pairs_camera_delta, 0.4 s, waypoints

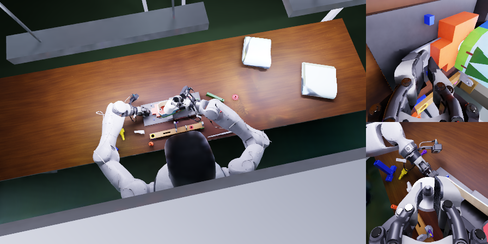R -57 -120 1230, -92 -20 33, 37 -72 59, 15. L -236 -69 1448, 66 3 75, 72 -31 -62, 0. Camera 1425, -1 -23 -97

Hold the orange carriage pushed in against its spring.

R: position x=-71 y=-6 z=-6 rotation rx=+18.5 ry=+18.0 rz=-13.0 grip=-15 | L: position x=+0 y=+0 z=+0
